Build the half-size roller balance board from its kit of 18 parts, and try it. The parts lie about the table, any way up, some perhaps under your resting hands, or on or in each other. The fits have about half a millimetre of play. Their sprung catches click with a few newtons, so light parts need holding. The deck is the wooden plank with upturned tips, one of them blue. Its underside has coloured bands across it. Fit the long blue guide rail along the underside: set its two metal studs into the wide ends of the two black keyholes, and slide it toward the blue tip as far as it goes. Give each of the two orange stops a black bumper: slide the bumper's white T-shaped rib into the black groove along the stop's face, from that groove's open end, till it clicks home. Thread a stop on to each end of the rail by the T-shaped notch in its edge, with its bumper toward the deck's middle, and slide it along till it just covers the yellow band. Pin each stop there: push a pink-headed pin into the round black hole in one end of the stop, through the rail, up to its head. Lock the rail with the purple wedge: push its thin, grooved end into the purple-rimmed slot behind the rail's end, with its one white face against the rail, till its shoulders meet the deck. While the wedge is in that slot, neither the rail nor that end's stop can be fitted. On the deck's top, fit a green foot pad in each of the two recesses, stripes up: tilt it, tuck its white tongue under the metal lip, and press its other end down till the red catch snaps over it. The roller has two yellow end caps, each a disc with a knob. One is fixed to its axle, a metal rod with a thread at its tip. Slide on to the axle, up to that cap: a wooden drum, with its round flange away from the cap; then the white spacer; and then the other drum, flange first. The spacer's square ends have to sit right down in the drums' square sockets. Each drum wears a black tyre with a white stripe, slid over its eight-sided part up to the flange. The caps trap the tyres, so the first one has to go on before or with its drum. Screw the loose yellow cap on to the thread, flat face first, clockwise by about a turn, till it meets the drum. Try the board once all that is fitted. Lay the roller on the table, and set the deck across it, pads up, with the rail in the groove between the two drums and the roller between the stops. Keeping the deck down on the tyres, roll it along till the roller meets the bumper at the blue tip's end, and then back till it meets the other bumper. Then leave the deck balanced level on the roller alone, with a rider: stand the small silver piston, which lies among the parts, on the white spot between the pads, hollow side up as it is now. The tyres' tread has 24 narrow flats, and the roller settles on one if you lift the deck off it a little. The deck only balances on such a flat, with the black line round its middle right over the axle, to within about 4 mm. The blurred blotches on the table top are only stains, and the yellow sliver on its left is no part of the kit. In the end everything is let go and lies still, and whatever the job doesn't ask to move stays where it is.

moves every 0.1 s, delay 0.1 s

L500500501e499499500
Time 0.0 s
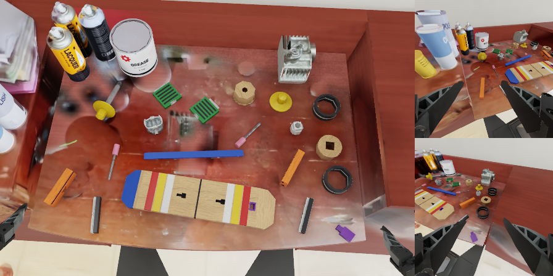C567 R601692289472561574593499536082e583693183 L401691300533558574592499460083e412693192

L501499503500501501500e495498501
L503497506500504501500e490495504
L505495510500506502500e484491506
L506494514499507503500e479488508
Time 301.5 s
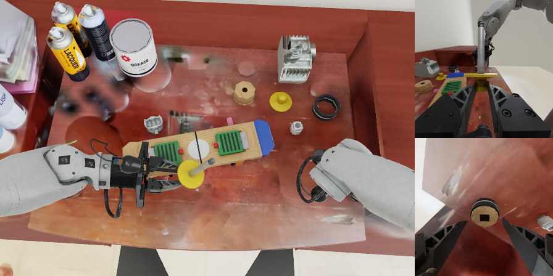C567 R586727320530593521434504575078e606618258 L494703314598521500500499400022e393633272

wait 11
R501501499498503502500e501502500
R504504499493509508500e505508499
R506505501489514515500e509515497
R506502504489516519500e511518496
R504498507491515519500e509516495
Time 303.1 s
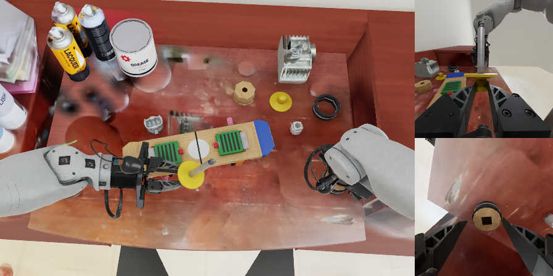C567 R586728320516598507445504583078e608621257 L494704314598521500500499400022e393633272

R503497507495510513500e506512497
R502499505499504505500e503505499
hold
hold
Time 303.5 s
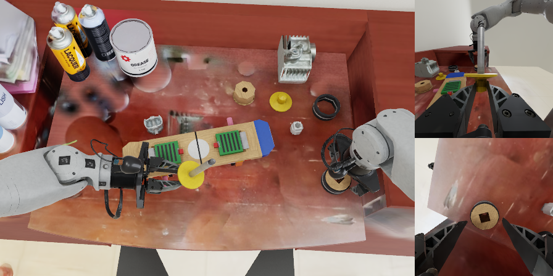C567 R587727322501600500454501589078e611625255 L494704314598521500500499400022e393633272

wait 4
R500506500
R500511500
R501512499
R501508500
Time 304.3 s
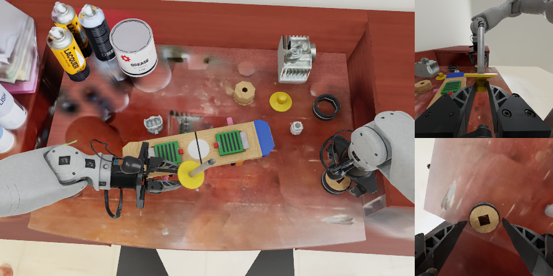C567 R587730322500600500454500589078e610626256 L494704314598521500500499400022e393633272

R501507500
R501508500
R501509500
R501508500
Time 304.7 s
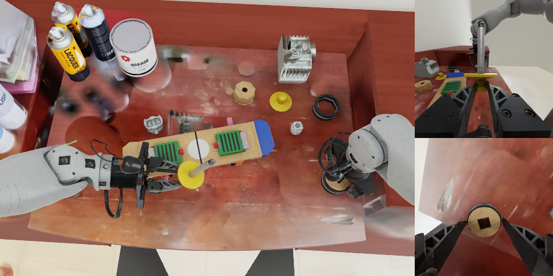C567 R587734322500600500454500589078e610627258 L494704314598521500500499400022e393633272

R501507500500501500500
R501505500
R501504500
R501502500500500500460
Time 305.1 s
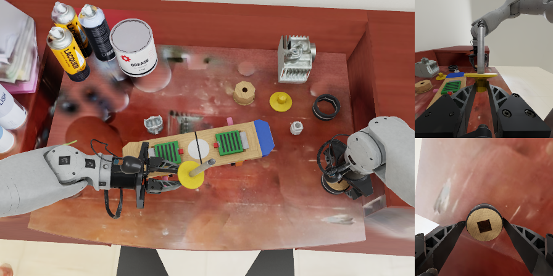C567 R587736322500600500455500589078e610628258 L494704314598521500500499400022e393633272

R501501500500500499460
R501500500500500499460
R500500500500499500460
R500500500500499500460
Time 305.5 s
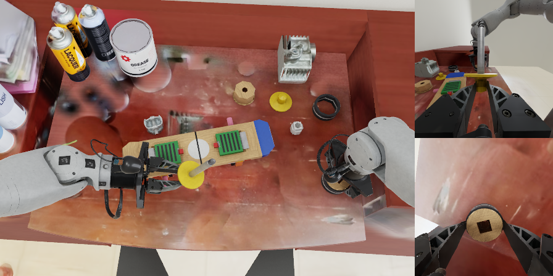C567 R587736322500600500455500589070e610628258 L494704314598521500500499400022e393633272

R501494500
R501488500
R500485501
R499487501
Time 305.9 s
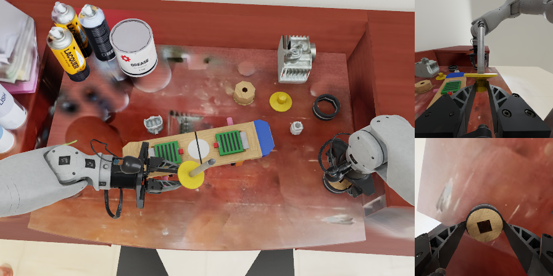C567 R587733321500600500455500589070e610627257 L494704314598521500500499400022e393633272

R500492500
R500496500
hold
hold
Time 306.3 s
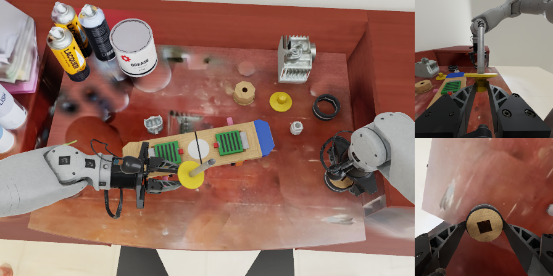C567 R587731322500600500455500589070e610626257 L494704314598521500500499400022e393633272

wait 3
R488491505501498502490e497496502
R456467517504491508490e492487505
R417433527508480515490e485476508
R388405522511472520490e480466507
R377391502512466520490e476460503
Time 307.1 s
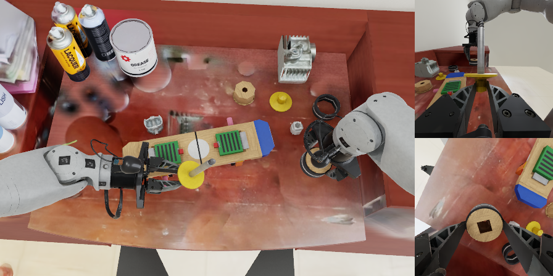C567 R563712328483598505440486578070e606619258 L494704314598521500500499400022e393633272

R380392478511463517490e474459499
R396406459509464514490e474463496
R423430454507470509490e479471494
R456460467505482505490e487482495
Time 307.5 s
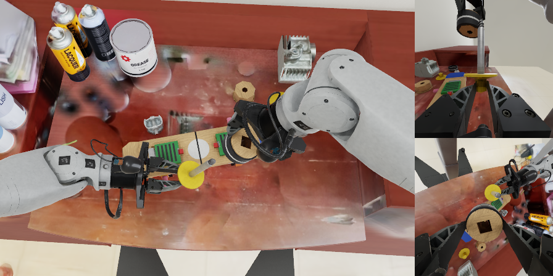C567 R517672319457590502417459537070e597605259 L494704314598521500500499400022e393633272

R483485486502493501490e494492497
R496498497
hold
hold
